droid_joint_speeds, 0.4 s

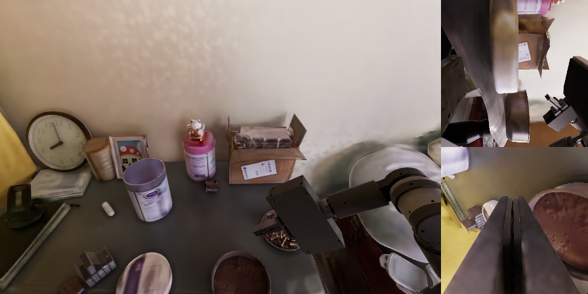R joints 143 -80 52 111 66 -90 -79, 421 -99 149, 15 73 -67, -40 -58 -71, 0. L joints 143 95 -89 -101 -139 50 66, 249 249 21, 89 -45 2, -3 -1 100, 59. Torso joints 171. Base. Camera 145 0 583, 83 0 -56, 0 -100 0

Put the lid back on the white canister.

[0.00, 0.00, 0.00, 0.00, 0.00, 0.00, 0.00, 1.00, 0.04, 0.03, 0.05, 0.04, -0.04, -0.02, 0.05, 0.33, 0.000, 0.000, 0.000, 0.000]
